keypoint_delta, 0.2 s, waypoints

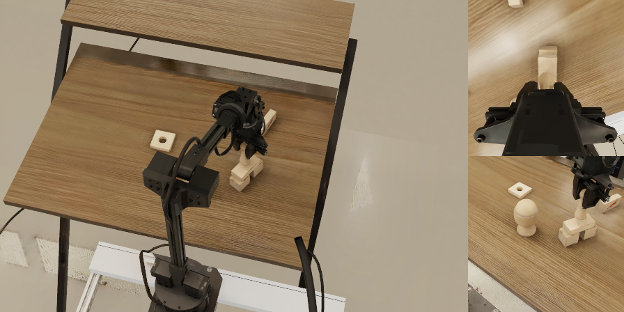R 24 1080 724, 0 100 0, 76 0 -65, 19. Camera 1182, 0 84 55, 100 0 0

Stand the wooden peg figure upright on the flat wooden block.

R501509498513499488484500513
